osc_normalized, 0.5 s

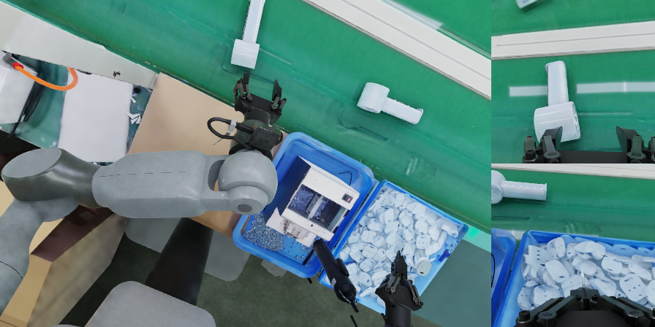R 298 -447 107, 71 -2 -70, 4 -100 7, 2. L 520 20 80, 66 18 -73, 10 -98 -16, 64. Camera 436 30 760, -15 -9 -98, 43 -90 1

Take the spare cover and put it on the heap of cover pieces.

[-0.089, -0.083, -0.139, -0.058, -0.032, -0.058, 0.99, 0.209, 0.185, -0.027, 0.018, 0.080, 0.128, -0.43]
